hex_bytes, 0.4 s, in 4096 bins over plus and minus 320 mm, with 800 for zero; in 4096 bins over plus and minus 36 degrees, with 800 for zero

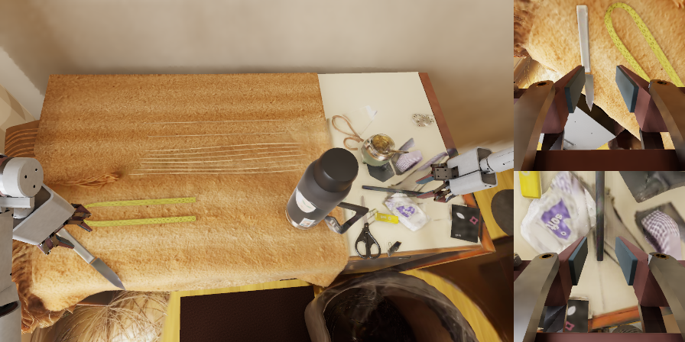R 509 740 297, -13 99 10, 9 -9 99, 33. L -314 671 142, 0 100 0, 62 0 78, 37. Camera 779, 8 91 41, 100 -9 0

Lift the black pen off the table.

7F27FD824800800800961800800800800800800830
